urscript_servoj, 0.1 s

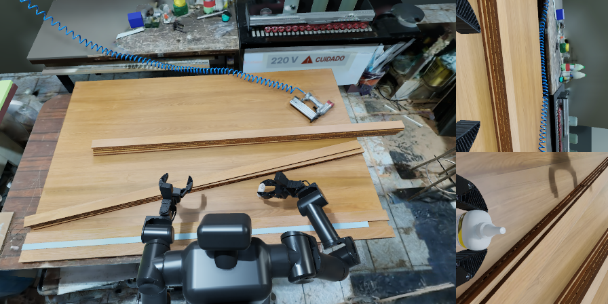R joints 3 -45 9 -106 -12 24 54, 419 -208 90, 32 70 -64, 91 -42 0, 49. L joints 20 10 3 -139 9 39 -5, 471 214 220, 94 -17 -29, -18 -98 0, 105. Camera -108 -2 1424, 50 -3 -87, -6 -100 0
servoj([0.0455, -0.7904, 0.1527, -1.8494, -0.2051, 0.4110, 0.9452]) # right
rq_move(137) # right
servoj([0.3577, 0.1776, 0.0534, -2.4179, 0.1651, 0.6851, -0.0893]) # left
rq_move(0) # left

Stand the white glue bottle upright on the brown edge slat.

servoj([0.1653, -0.8438, 0.0701, -1.8813, -0.2374, 0.3399, 0.9637]) # right
rq_move(183) # right
